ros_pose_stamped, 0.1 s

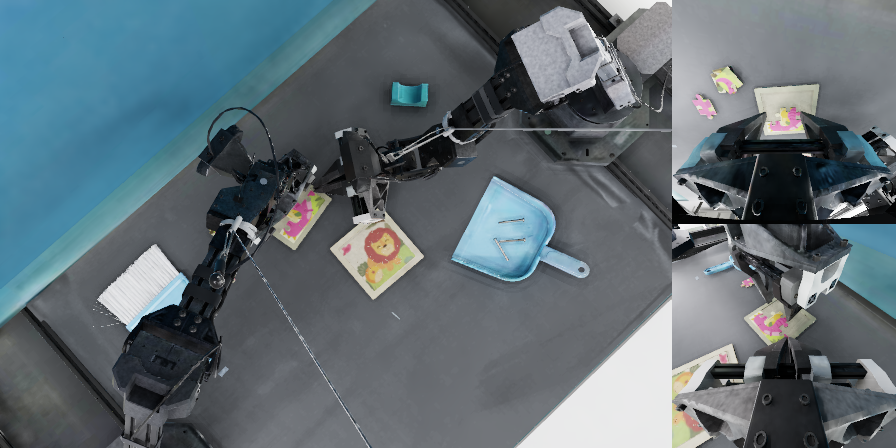R 189 -42 16, 43 73 -52, 86 -50 1, 0. L 210 26 26, 0 -2 -100, 17 -98 2, 58. Camera -37 123 1396, 12 -10 -99, -67 -74 0
right_pose: {position: {x: 0.1887, y: -0.0424, z: 0.0164}, orientation: {x: -0.756, y: -0.435, z: -0.425, w: 0.241}}
right_gripper: {position: 0.0000}
left_pose: {position: {x: 0.2099, y: 0.0260, z: 0.0260}, orientation: {x: 0.996, y: 0.087, z: -0.001, w: 0.011}}
left_gripper: {position: 0.0576}

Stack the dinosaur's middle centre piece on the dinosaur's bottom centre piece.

right_pose: {position: {x: 0.1878, y: -0.0430, z: 0.0144}, orientation: {x: -0.760, y: -0.437, z: -0.418, w: 0.238}}
left_pose: {position: {x: 0.2062, y: 0.0123, z: 0.0297}, orientation: {x: 0.996, y: 0.086, z: 0.001, w: 0.017}}
left_gripper: {position: 0.0583}
